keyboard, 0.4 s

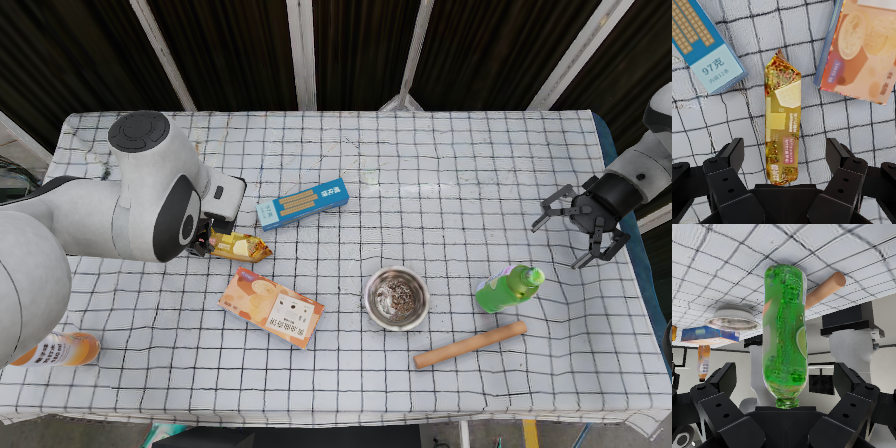R 411 695 225, -69 43 -58, 65 0 -76, 85. L -225 722 269, 0 100 0, -21 0 -98, 72. Camera 852, 1 93 36, 100 -1 0

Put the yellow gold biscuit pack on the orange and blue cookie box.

L> a1 f37 w3
